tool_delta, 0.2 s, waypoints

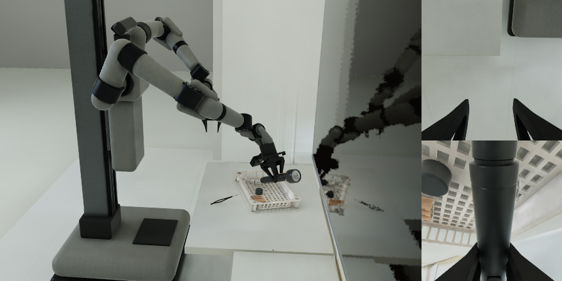R 246 762 1675, 29 85 -43, 82 1 57, 22. L 7 681 2000, -1 100 0, -100 -1 8, 45. Camera 828, 0 34 94, 100 0 0

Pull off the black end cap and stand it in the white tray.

R496506498500497501496 L489505496501500502501
